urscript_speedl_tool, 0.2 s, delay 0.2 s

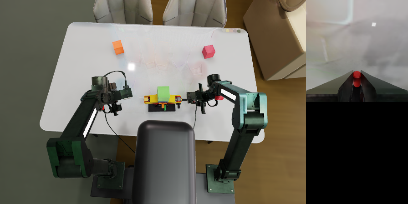R 227 917 330, -43 90 3, 1 4 -100, 12. L -189 797 312, 20 91 37, -24 -32 92, 63. Camera 949, -1 94 34, 100 1 0

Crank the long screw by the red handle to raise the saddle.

speedl(in_tool([-0.030, 0.043, -0.052, -0.03, 0.01, 0.00]), a=5) # right
rq_move(255) # right
speedl(in_tool([0.000, 0.000, 0.000, 0.00, 0.00, 0.00]), a=5) # left
rq_move(89) # left
